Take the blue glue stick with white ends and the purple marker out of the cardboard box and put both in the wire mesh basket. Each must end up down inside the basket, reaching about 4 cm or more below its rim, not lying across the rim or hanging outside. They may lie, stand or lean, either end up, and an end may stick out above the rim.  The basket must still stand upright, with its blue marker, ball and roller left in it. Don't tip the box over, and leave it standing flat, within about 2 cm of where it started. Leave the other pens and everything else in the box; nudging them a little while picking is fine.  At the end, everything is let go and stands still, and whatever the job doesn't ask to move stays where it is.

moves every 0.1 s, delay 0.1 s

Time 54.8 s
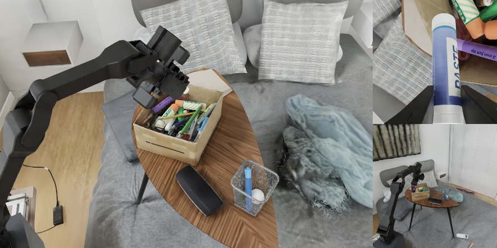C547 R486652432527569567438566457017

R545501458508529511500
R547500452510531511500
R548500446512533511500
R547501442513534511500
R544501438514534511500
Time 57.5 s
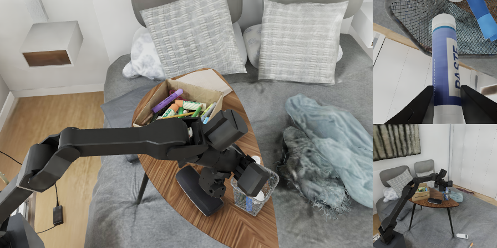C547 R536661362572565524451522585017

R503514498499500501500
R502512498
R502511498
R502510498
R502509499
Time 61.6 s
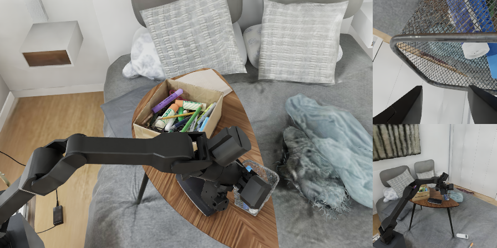C547 R537669358570568524447526581033

R497491499480482493500
R499496500465469488500
R500500500457462486500
R500500500458462486500
R500501500458462486500
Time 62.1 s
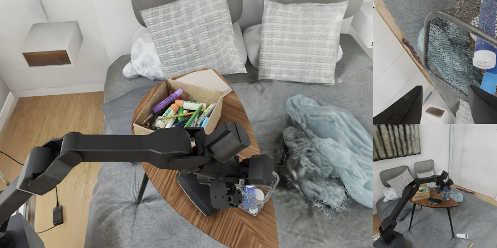C547 R536665358570567524429563531033

R500501499458462486500
R500501500474477492500
R500499500491492497500
R500500500
hold
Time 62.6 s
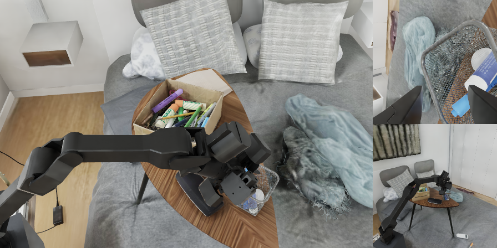C547 R536666358570567525438574473033

hold
hold
hold
R499501503499498500500
R497501512497495500500
R492502525495489499500
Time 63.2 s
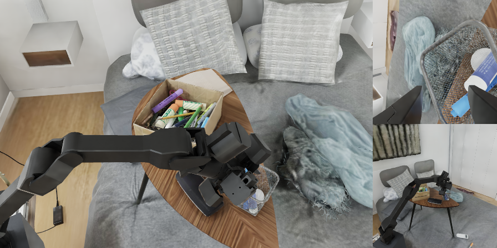C547 R536666359569568525439574471033

R487503539492482499500
R482505548490477499500
R478504556488473498500
R472505562488470497500
R466505565488467496500
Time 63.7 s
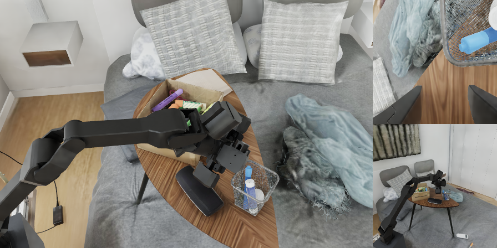C547 R527668381559571538457568441033

R461506566488465495500
R457505565488464494500
R454504563488464492500
R452503560490464492500
R451504555492465492500
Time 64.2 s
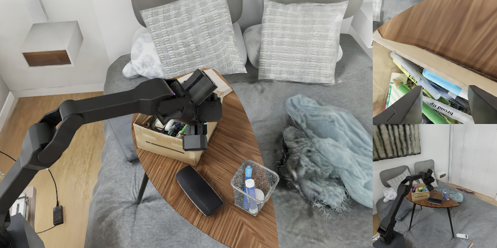C547 R506671413537576554509555417033

R451503548493467493500
R454503541494470493500
R459501535496474493500
R467502527498479494500
R475501519498485496500
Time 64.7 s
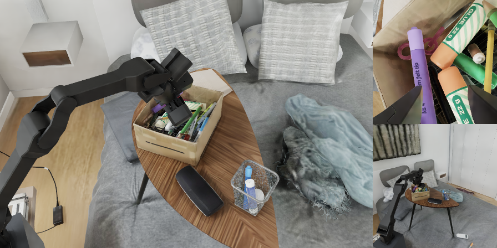C547 R484672434515578561556544430033

R485500511499491498500
R494499504500496499500
hold
hold
hold
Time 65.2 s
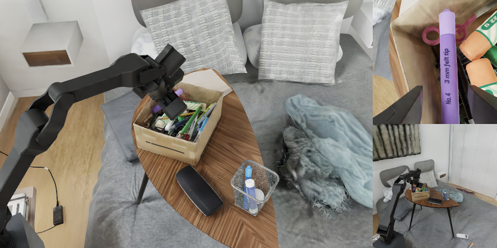C547 R479672438510578562565542436033

hold
R500504502500500500494
R501508504500499500494
R501510505
R501510504
R500509504
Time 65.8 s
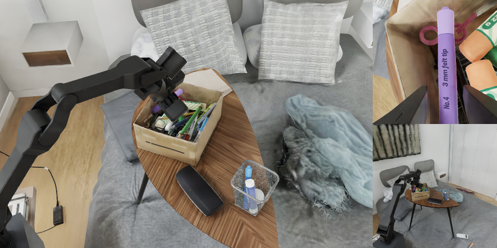C547 R479675439510578562565542437026

R500508504
R500505502500499500500
R500505501
R499506502
R498507502
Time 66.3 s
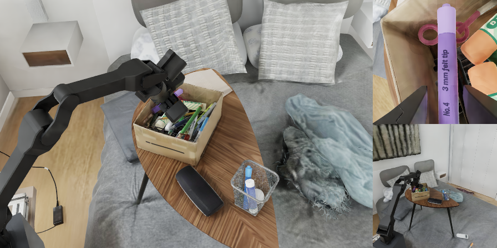C547 R479678440510578562566542438026

R498505501
R498505501
R498504501
R499504501
R499504501
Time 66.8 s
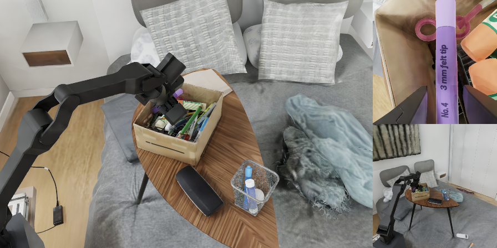C547 R478681441509578562566542438026

R499504501
R499505501
R499505501
R499505501
R499506500
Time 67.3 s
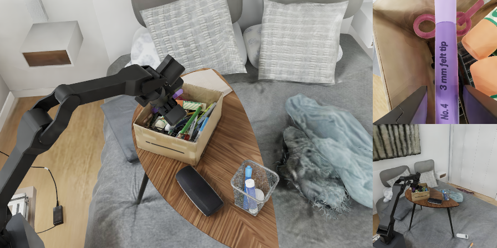C547 R478683441509578562566542438026

R500504500
R500503500
hold
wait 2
R500501500500500500494
R499502501500500500494
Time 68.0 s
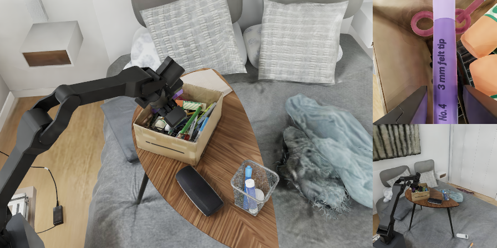C547 R478684441509578562566542438025

R501499501503503497488
R504496501505506494490
R507495501506510492490
R508495500506512492491
R508495500506512493492
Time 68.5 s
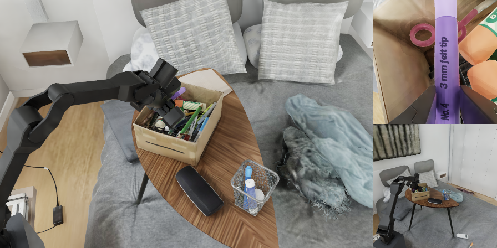C547 R479683442521573565564540434014

R508495501506512493495
R508495502504512494495
R508497502503513495504
R507498503501511497500
R507498502501509498500
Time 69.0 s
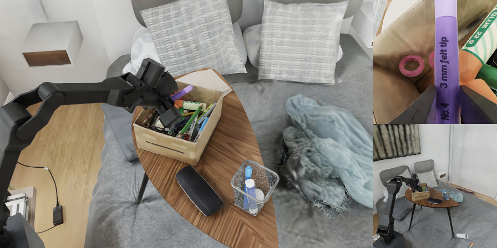C547 R484681443543565563553538424014

R504492502501504499500
R502488501
R501491500
R500490500
R501487499
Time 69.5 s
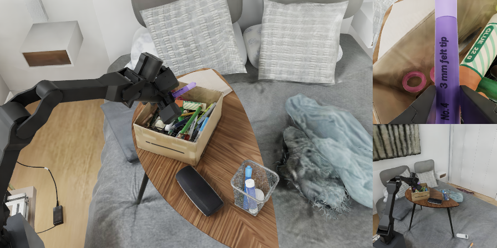C547 R485677443547564561549538422014

R501483499
R501485499
R501487499501502502500
R501486499503503504500
R501484499503504504500
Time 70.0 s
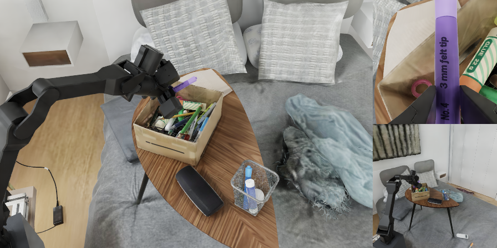C547 R486671443547564560548539421014

R501484499504504504500
R501485499503504503500
R501487499503503504500
R501486498503504504500
R501485498504504504500
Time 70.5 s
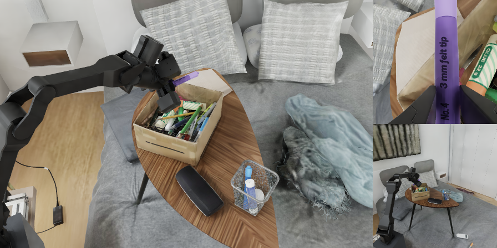C547 R486664442547564561539546420014

R501485499504504504500
R501486499503503503500
R501491499512515515500
R500498500522527528500
R500501501528533534500
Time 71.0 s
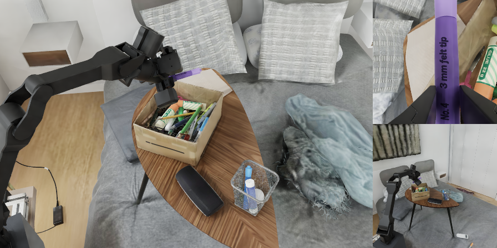C547 R487658442548564561518561422014

R500501500527533534500
R500500500527533533500
R499499501527533533500
R500500500516520520500
R500499500506506507500
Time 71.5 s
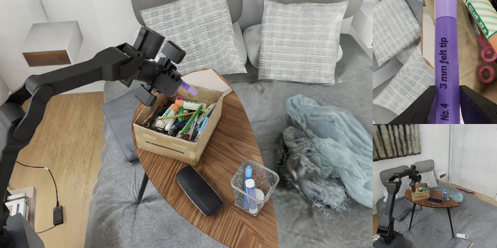C547 R487658442548564560441575468014

hold
hold
hold
hold
R502499498501501500500
R509499492503505502500
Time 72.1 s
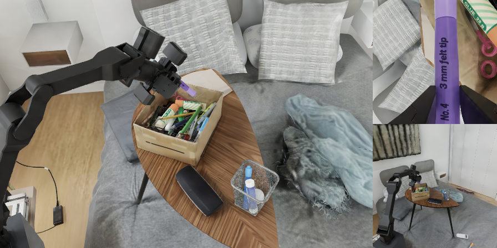C547 R487658442548564560439574471014

R519499482506509506500
R528497472510514509500
R535496464513517511500
R539496456516520513500
R542494449518522514500
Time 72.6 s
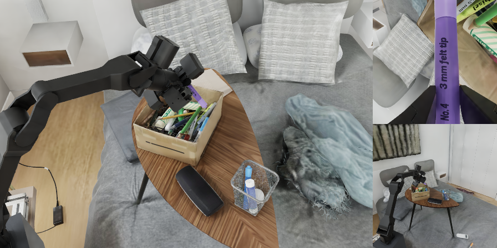C547 R500656430553561559426568496014

R543495443520524514500
R542494437521525514500
R539494434522525514500
R535493432523524513500
R531494433522523512500
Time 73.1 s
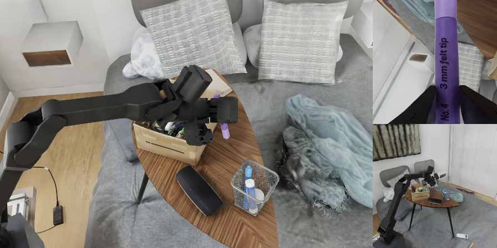C547 R521653399564555553424540550014

R526494435522521511500
R521494439520519509500
R516496446518517508500
R512496455514514506500
R508498468511509505500
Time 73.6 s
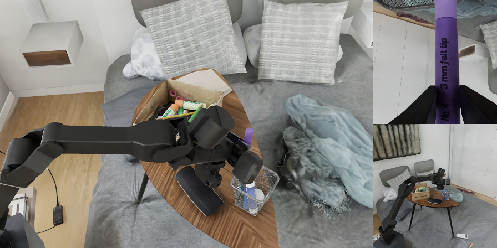C547 R533651368573550546444506583014

R504498481507505503500
R502499493503502501500
hold
hold
hold
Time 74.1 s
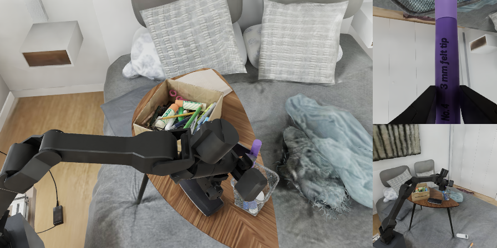C547 R534650362575548545450497587014

hold
R499506500
R500513500
R500516500
R499514500
R499510500
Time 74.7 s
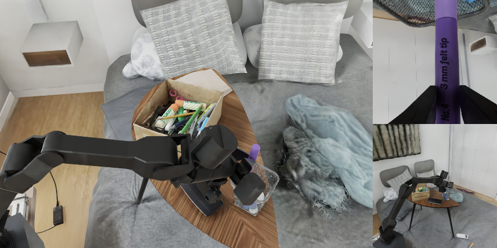C547 R534655362575549545450497587014

R500510500
R500511500
R500515500
R500514500
R499512500
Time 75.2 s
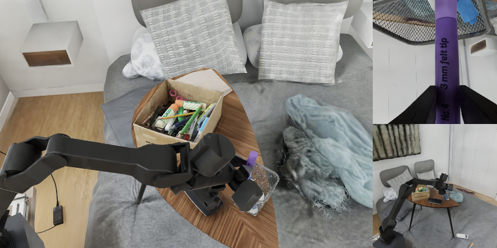C547 R534660362575549545450497587014

R499511500
R500510500
R500508500
R500508499
R500508499
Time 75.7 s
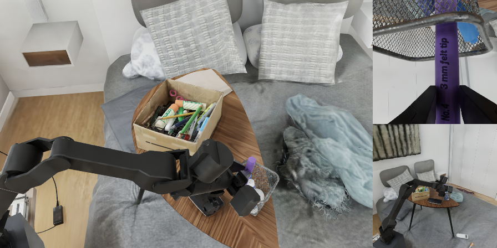C547 R533665362575548545450497587014

R500507500
R500506500
R500506500
R500505500
R500504500
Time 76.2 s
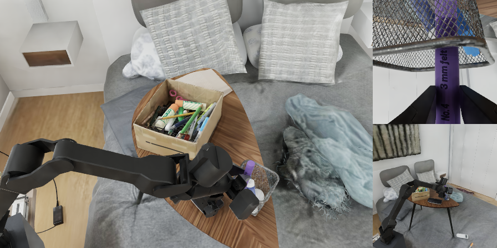C547 R533669361575548545450497587014

R500504500
R499506500
R499504500
R500504500
R500504500
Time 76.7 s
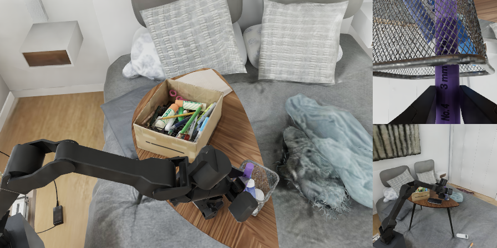C547 R533671361575549545450497587014

R500504500
R500505500
R500505500
R500503500
hold
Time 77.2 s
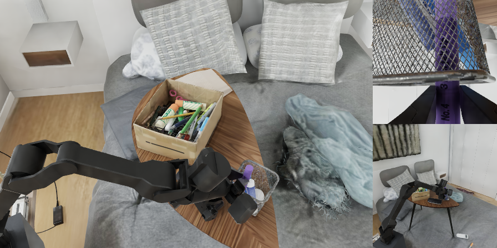C547 R533673361575548545450497587014

hold
hold
hold
R500499500500500500517
R500500501500500500517
R500500500500500500511
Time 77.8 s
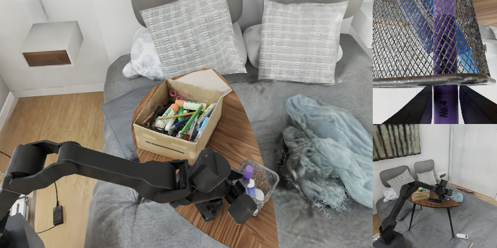C547 R533673361575549545450497587026

hold
hold
hold
hold
R498494499
R496489497
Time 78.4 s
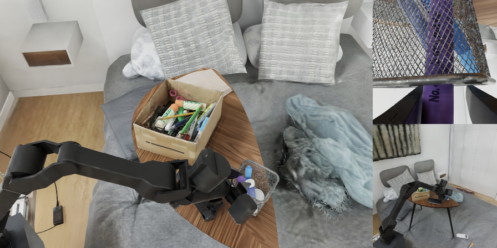C547 R533673361575549545450497587030

R495485496
R496489497
R496491497
R495489497
R493488497
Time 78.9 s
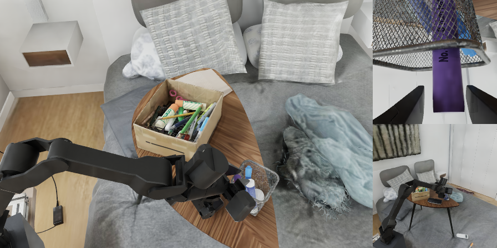C547 R531667360575548545450497587030

R493487496
R494490496500501500500
R494490497
R493489496
R493487495500501500500
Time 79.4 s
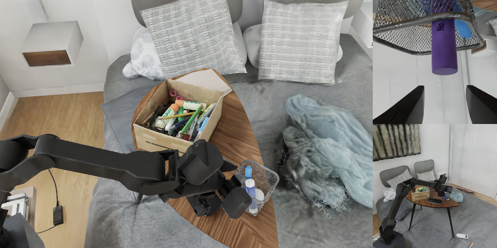C547 R528661358575548545451497587030

R493488495
R493489496500502500500
R496495498
R499499498
hold
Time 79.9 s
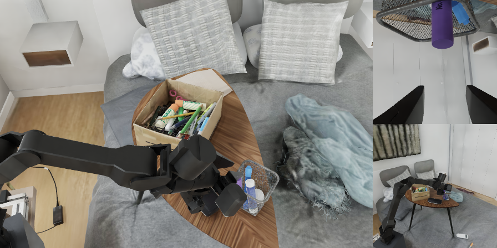C547 R526656357577548543452498588030

hold
hold
hold
hold
hold
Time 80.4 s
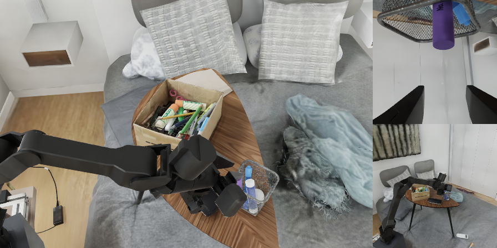C547 R526656357577548543452498588030

hold
hold
hold
hold
hold
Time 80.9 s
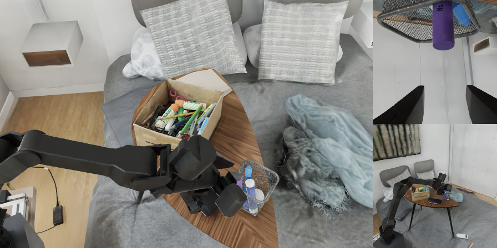C547 R526656357577548543452498588030

hold
hold
hold
hold
hold
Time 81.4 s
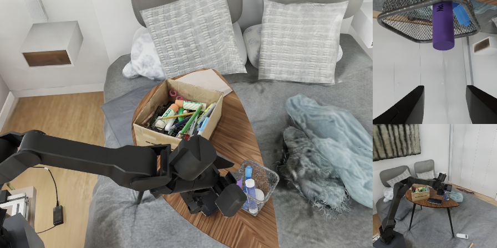C547 R526656357577548543452498588030

done
